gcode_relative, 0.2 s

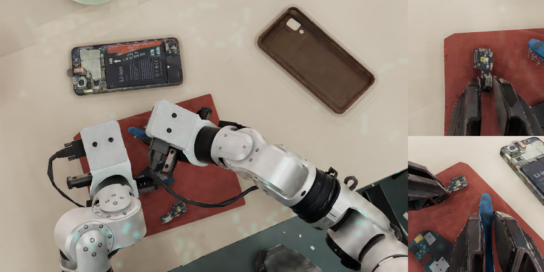R 342 31 35, 55 64 -54, 75 -66 -1, 11. L 330 93 26, 62 -8 -78, -15 -99 -2, 11. Camera 86 49 933, 24 -10 -97, -37 -93 0

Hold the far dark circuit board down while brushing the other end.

T1 G91 G1 X0.0 Y0.0 Z0.0 A0.0 B0.0 C0.0 S0.0
T2 G91 G1 X0.4 Y3.7 Z0.2 A-0.4 B-0.1 C-12.4 S0.0
